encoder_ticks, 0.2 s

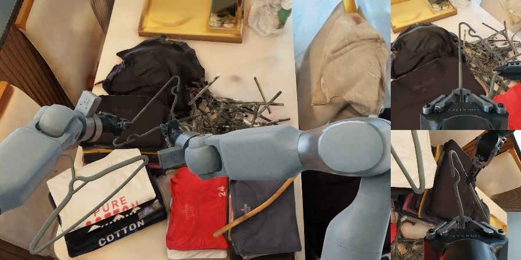R joints -121 -71 67 106 74 -26 13, 615 -42 252, 71 25 -66, 69 -3 72, 8. L joints 128 64 -66 -77 -114 24 22, 654 46 249, 35 -51 -79, -77 -63 7, 7. Camera 98 -4 1227, 44 -12 -89, -26 -97 0
676,1241,2815,3253,2887,1757,2200,8,3507,2780,1301,1177,747,2323,2301,7

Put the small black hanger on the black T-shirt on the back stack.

676,1241,2815,3253,2887,1757,2200,0,3506,2781,1302,1177,746,2322,2301,0
